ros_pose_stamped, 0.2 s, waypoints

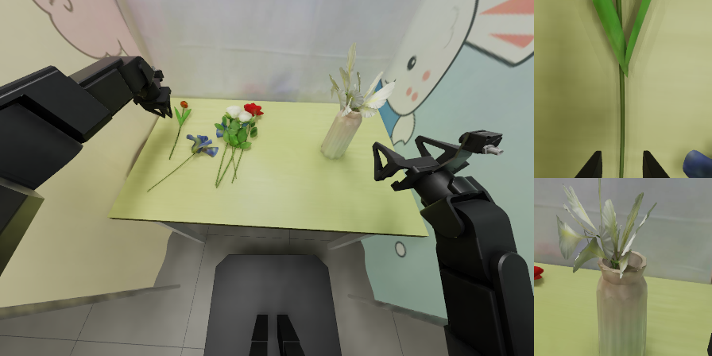R 456 -256 241, 98 18 -8, 18 -98 0, 99. L 719 396 100, 13 1 -99, 4 -100 -1, 23. Base. Camera 217 25 515, 49 0 -87, 0 -100 0
right_pose: {position: {x: 0.4556, y: -0.2562, z: 0.2413}, orientation: {x: -0.734, y: -0.066, z: -0.674, w: 0.061}}
right_gripper: {position: 0.0987}
left_pose: {position: {x: 0.7187, y: 0.3956, z: 0.0998}, orientation: {x: -0.998, y: -0.018, z: -0.066, w: 0.006}}
left_gripper: {position: 0.0227}
base: {forward: 0.0000, left: 0.0000, turn_left: 0.000}

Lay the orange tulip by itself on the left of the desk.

finished: true
